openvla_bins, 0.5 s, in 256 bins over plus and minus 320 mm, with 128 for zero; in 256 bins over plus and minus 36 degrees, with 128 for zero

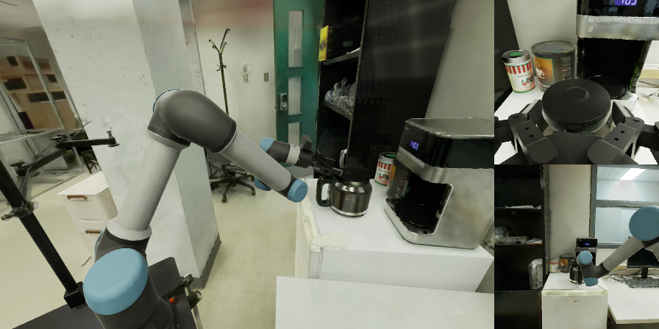R 338 11 760, 96 27 -1, -12 40 -91, 85. Camera 527, -8 -92 -39

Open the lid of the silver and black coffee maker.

180 93 70 124 151 114 254
